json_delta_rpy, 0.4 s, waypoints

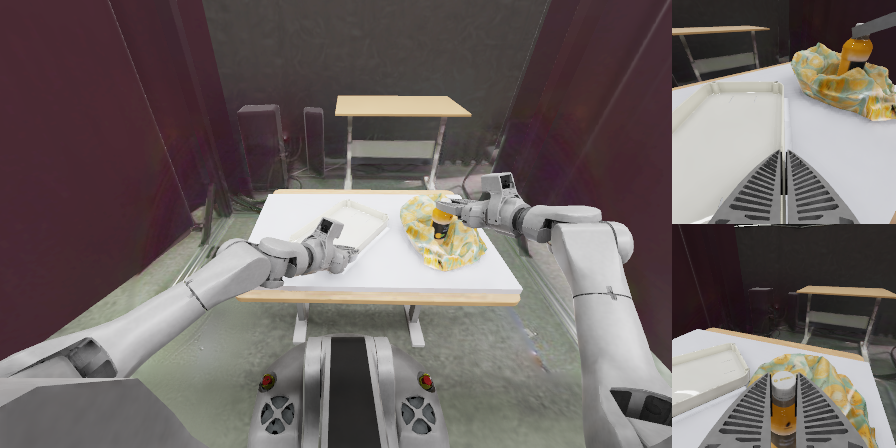R 443 -289 151, 87 31 -38, 34 -94 -1, 31. L 368 -23 29, 66 -53 -53, -62 -78 0, 5. Base. Camera -234 27 576, 81 0 -59, 0 -100 -1

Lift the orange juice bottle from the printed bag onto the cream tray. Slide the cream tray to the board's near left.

{"right": {"position": {"x": -1.0, "y": 13.2, "z": 87.2}, "rotation": {"roll": -0.3, "pitch": 0.0, "yaw": 6.8}, "grip": 0.09}, "left": {"position": {"x": -43.3, "y": 83.1, "z": 4.4}, "rotation": {"roll": -1.0, "pitch": 0.1, "yaw": -14.9}, "grip": 0.00}}
